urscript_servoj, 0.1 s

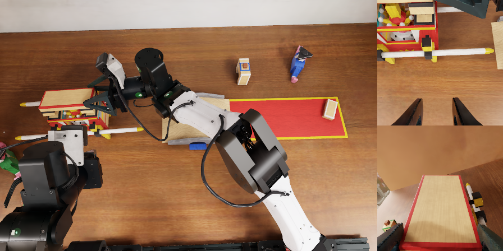R joints 41 141 107 24 -54 10, 394 266 188, -9 99 -10, 94 5 -33, 63. L joints 0 41 41 -47 -1 0, 234 254 199, 67 1 -75, 2 -100 0, 26. Camera 66 30 793, 36 -1 -93, -3 -100 0
servoj([0.7087, 2.4653, 1.8630, 0.4252, -0.9504, 0.1768]) # right
rq_move(83) # right
servoj([-0.0049, 0.7109, 0.7230, -0.8279, -0.0105, -0.0061]) # left
rq_move(183) # left

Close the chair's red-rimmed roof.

servoj([0.7198, 2.4322, 1.7909, 0.4316, -0.8952, 0.0338]) # right
rq_move(195) # right
rq_move(181) # left
